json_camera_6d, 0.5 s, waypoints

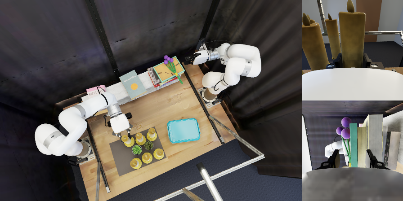R 254 -290 1379, -97 25 -8, 0 31 95, 51. L -154 243 1180, 41 90 -14, -91 40 -9, 40. Camera 1481, 0 -31 -95
{"right": {"position": [0.254, -0.290, 1.379], "rotation": [-0.257, -0.918, 0.301, 0.002, 0.311, 0.950], "gripper": 0.051}, "left": {"position": [-0.154, 0.243, 1.180], "rotation": [0.031, -0.162, -0.986, -0.913, 0.397, -0.094], "gripper": 0.040}}

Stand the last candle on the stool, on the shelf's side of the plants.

{"right": {"position": [0.254, -0.290, 1.379], "rotation": [-0.258, -0.918, 0.301, 0.002, 0.311, 0.951], "gripper": 0.052}, "left": {"position": [-0.155, 0.251, 1.183], "rotation": [0.058, -0.191, -0.980, -0.913, 0.388, -0.129], "gripper": 0.000}}
